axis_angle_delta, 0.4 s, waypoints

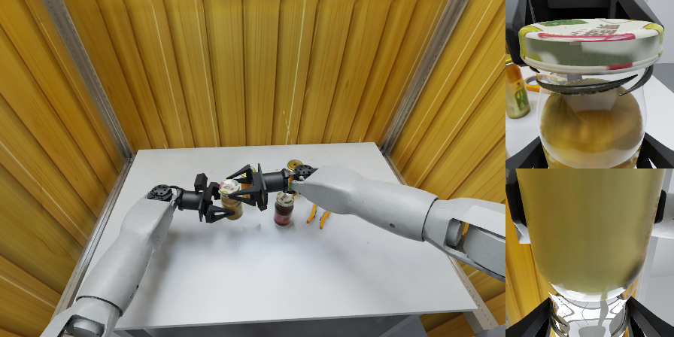R 617 119 216, -15 99 -1, -99 -15 1, 57. L 616 122 142, -5 -100 -7, -100 5 -1, 64. Base. Camera 154 59 747, 71 0 -70, 0 -100 0

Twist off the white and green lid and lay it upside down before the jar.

right position: -0.4 0.6 1.0; rotation: 0.68 0.32 -0.66 0.1; gripper: 1.6
left position: 0.0 0.2 0.2; rotation: 0.19 0.68 0.71 0.2; gripper: 2.3
base: 0.0 0.0 0.0
